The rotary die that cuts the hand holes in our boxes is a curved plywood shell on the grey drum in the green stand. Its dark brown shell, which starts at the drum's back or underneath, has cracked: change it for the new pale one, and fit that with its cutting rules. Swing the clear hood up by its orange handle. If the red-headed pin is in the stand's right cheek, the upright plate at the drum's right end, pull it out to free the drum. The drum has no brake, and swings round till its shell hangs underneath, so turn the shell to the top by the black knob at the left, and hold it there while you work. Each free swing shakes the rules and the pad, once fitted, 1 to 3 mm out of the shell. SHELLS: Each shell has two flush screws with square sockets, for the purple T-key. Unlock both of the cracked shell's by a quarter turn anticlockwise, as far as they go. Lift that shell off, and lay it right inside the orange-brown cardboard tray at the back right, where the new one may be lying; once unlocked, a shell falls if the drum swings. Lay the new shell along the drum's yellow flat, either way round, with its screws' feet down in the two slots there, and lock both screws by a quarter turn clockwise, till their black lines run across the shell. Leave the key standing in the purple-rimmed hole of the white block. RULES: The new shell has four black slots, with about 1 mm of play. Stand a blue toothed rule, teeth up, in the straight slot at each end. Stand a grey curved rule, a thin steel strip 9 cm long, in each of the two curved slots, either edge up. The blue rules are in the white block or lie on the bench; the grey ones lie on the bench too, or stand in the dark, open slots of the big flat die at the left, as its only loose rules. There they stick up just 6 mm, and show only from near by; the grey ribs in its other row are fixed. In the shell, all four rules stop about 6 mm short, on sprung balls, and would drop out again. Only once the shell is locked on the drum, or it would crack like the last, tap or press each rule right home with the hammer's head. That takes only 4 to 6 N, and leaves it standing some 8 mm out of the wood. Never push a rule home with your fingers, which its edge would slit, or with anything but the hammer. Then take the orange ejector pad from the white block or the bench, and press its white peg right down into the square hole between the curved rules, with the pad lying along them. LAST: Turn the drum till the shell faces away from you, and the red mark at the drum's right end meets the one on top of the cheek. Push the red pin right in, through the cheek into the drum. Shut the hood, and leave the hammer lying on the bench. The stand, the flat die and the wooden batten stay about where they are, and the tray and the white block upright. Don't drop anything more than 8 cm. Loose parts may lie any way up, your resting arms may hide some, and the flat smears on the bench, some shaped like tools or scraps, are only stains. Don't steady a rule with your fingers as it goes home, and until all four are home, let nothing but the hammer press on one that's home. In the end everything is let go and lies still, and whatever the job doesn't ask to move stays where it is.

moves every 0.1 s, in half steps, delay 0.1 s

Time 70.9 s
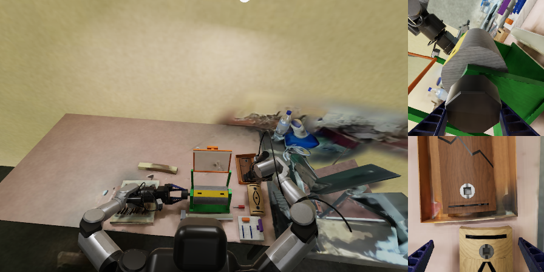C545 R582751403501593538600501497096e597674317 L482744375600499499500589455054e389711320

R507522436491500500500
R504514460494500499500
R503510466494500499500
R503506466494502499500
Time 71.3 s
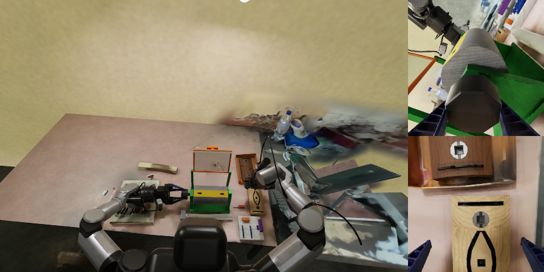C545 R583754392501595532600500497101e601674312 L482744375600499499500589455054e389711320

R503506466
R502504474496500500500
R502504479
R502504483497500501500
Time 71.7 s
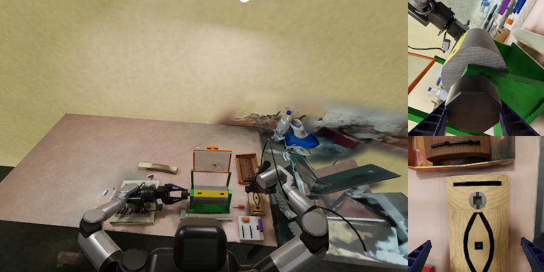C545 R584755386501596529600500496101e603674309 L482744375600499499500589455054e389711320

R503504486
R502502487497502501500
R502502487
R501502489498500499500
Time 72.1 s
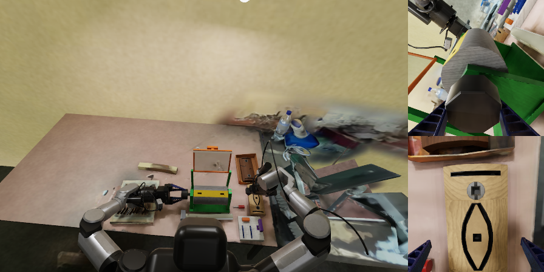C545 R584756383500596527600501496101e604674308 L482744375600499499500589455054e389711320

R502502487
R502500492
hold
hold
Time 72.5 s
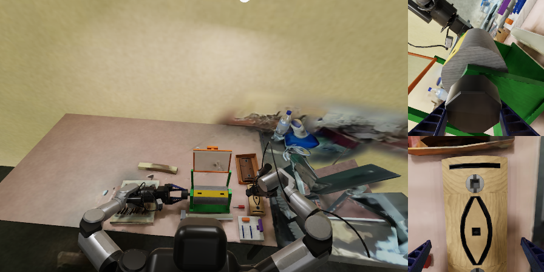C545 R584757381501596527600500496101e605674307 L482744375600499499500589455054e389711320

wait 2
R501520503498502499500
R500542504
R499548502
R500540500
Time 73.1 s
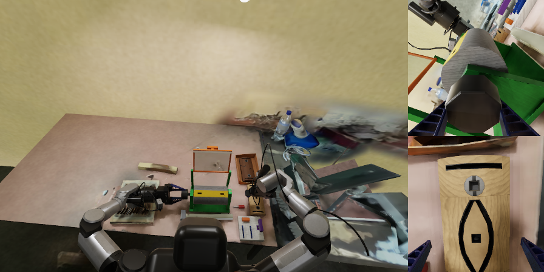C545 R584761382501596526600500495101e605675308 L482744375600499499500589455054e389711320

R499532502
R501530503
R499518502
R500508500
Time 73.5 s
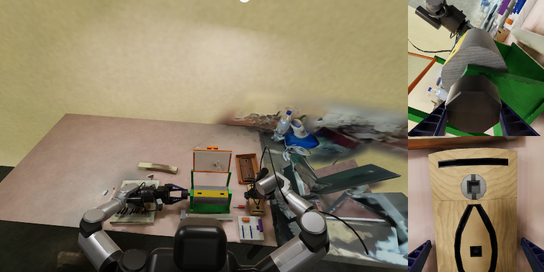C545 R585767382501597526600500495101e604676310 L482744375600499499500589455054e389711320

R499502502500500500467
R500502500500500500467
R500502500500500500479
R500502500500500500485
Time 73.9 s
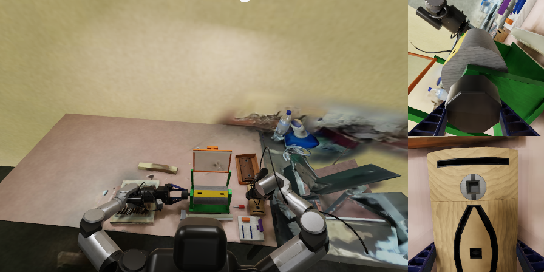C545 R584768382501597526600500495084e604676310 L482744375600499499500589455054e389711320

R500502500500500500485
R500502500500500500485
R500484500
R500466500
R498452504
R496448507
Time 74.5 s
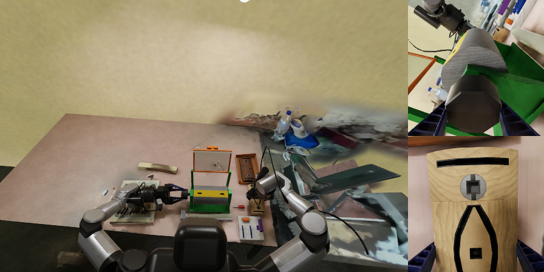C545 R585764381502597525600499495084e604676309 L482744375600499499500589455054e389711320

R497468505
R497486505
R498494504
R498494504
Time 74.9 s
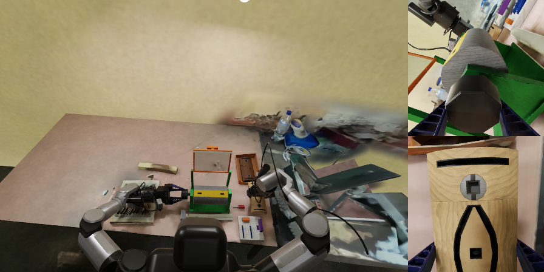C545 R585760382502597526600500495084e604674308 L482744375600499499500589455054e389711320

R498494504
R498494504
R498494504
R499496502
hold
R497496501
R499496502
R499496502
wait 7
R494460486500484500490
R486418471501470498490
R470402470505464498490
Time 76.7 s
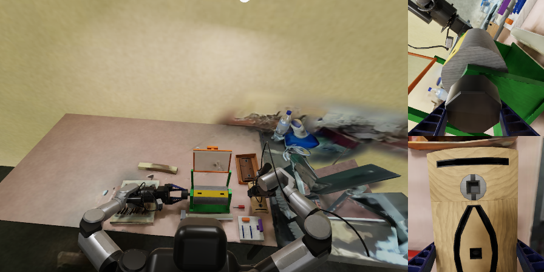C545 R584754380500597525600499503084e605673306 L482744375600499499500589455054e389711320

R462408468506462496490
R452418467506462496490
R444424468506462496490
R435434470504462496490
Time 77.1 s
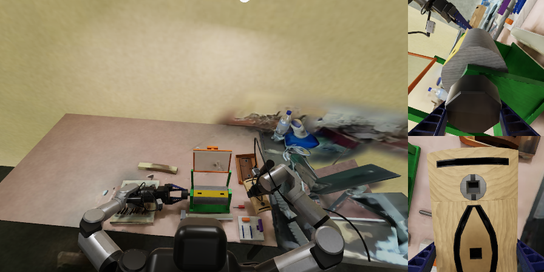C545 R576736373495596528596497529084e607670300 L482744375600499499500589455054e389711320

R429440472504464496490
R429452476504466496490
R434464481506468496490
R449476486504476497490
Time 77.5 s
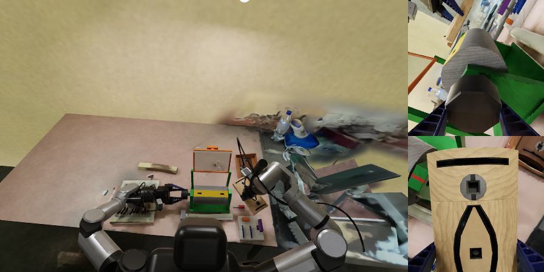C545 R564725368491595529587493549084e605667299 L482744375600499499500589455054e389711320

R446480487504476496490
R437480487504472496490
R445486489504476496490
R447490494504474496490
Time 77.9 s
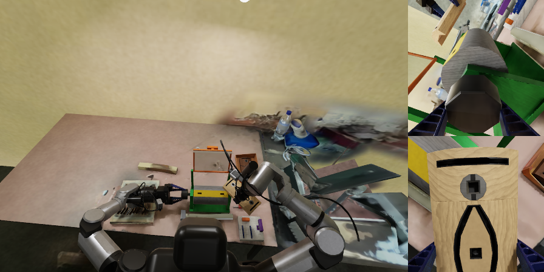C545 R551720364487595530574489566084e601663301 L482744375600499499500589455054e389711320

R436492495504468496490
R451494496504478497490
R453496497506478496490
R439498497507470495490
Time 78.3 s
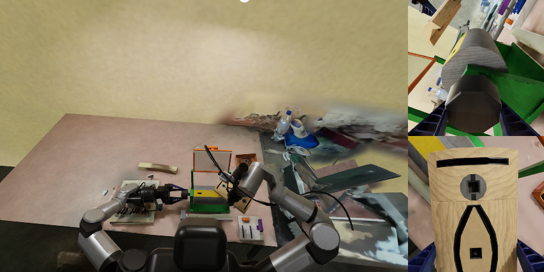C545 R541719363484594530561485578084e597661305 L482744375600499499500589455054e389711320

R428498498508462493490
R431500499508464493490
R434504503507464495490
R437508505508464493490
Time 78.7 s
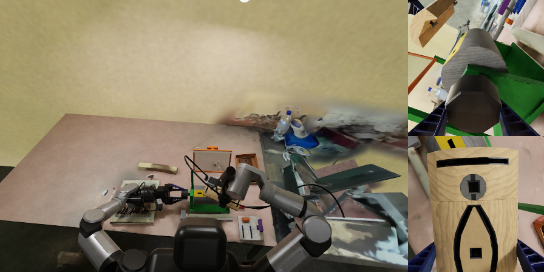C545 R527718363481593531539478590084e592658309 L482744375600499499500589455054e389711320

R447516512508464493490
R452522516508464493490
R474518512504482497490
R485518513505484498490
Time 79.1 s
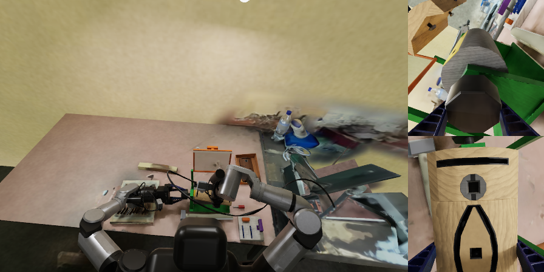C545 R517721365478592531515472595084e586658314 L482744375600499499500589455054e389711320

R488522519506480496490
R489526517504480496490
R492518512503488499490
R498516508
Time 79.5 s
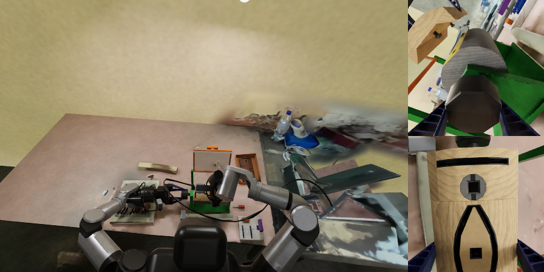C545 R514725369476592532502468595084e586659316 L482744375600499499500589455054e389711320

R500518504
R502518505
R500516504
R501514503
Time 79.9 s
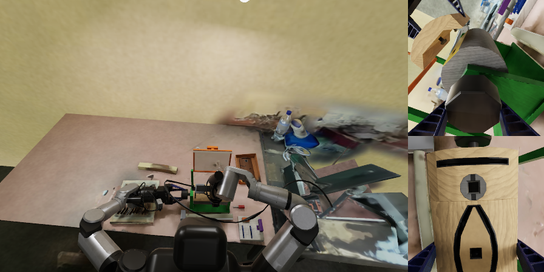C545 R514727370475591532501467594084e586660317 L482744375600499499500589455054e389711320

R499514502
R500514504
R501514503
R500510500
